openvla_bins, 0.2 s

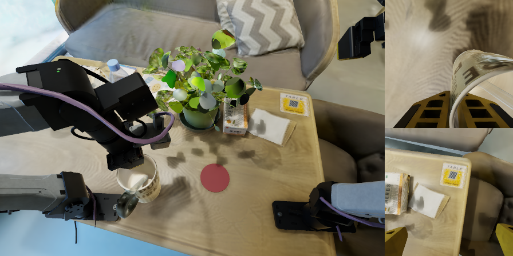R 374 -155 390, 3 10 99, 100 3 -3, 94. L -138 75 452, 13 52 84, 35 77 -53, 6. Camera 555, -1 -54 -84

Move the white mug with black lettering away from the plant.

128 128 128 128 128 128 255 125 134 137 127 126 129 0
